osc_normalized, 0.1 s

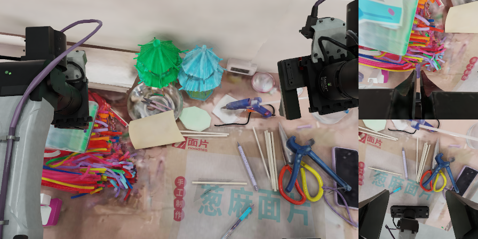R 283 -271 304, 46 2 -89, 1 -100 -2, 87. L 377 176 207, 30 -5 -95, -13 -99 2, 5. Camera 86 17 798, 40 -8 -91, -20 -98 0

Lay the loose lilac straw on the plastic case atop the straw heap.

[0.000, 0.000, 0.000, 0.000, 0.000, 0.000, -1.00, 0.080, 0.133, -0.078, 0.014, 0.017, -0.044, 1.00]
